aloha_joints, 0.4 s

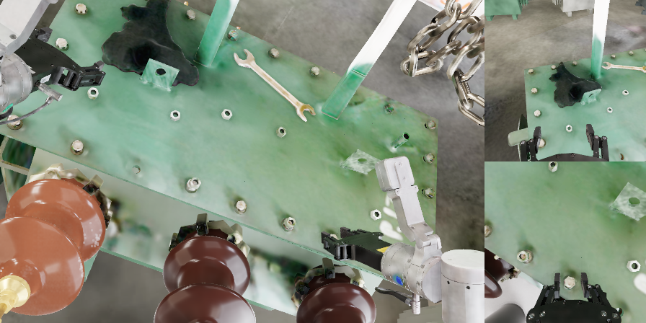R joints 38 51 -73 -112 86 38 -39, 388 -137 22, 44 23 -87, 47 -88 0, 32. L joints 4 15 -25 -116 14 55 -53, 463 335 149, 79 -21 -58, -26 -97 0, 70. Camera 93 223 698, 47 -22 -86, 18 -92 34
[0.069, 0.267, -0.434, -2.031, 0.250, 0.965, -0.927, 1.00, 0.661, 0.898, -1.278, -1.952, 1.495, 0.662, -0.685, 0.46]

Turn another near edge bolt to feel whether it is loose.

[0.069, 0.267, -0.434, -2.031, 0.250, 0.965, -0.927, 1.00, 0.659, 0.893, -1.280, -1.941, 1.495, 0.663, -0.677, 0.14]
